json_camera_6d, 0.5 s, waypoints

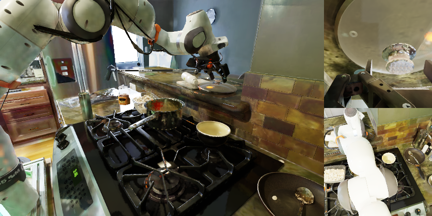R 292 -143 841, 47 69 56, -50 -31 81, 78. Camera 394, -1 -93 -36
{"arm": {"position": [0.292, -0.143, 0.841], "rotation": [-0.727, 0.657, -0.199, -0.503, -0.312, 0.806], "gripper": 0.078}}

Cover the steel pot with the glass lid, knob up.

{"arm": {"position": [0.290, -0.142, 0.840], "rotation": [-0.730, 0.654, -0.201, -0.502, -0.311, 0.807], "gripper": 0.079}}
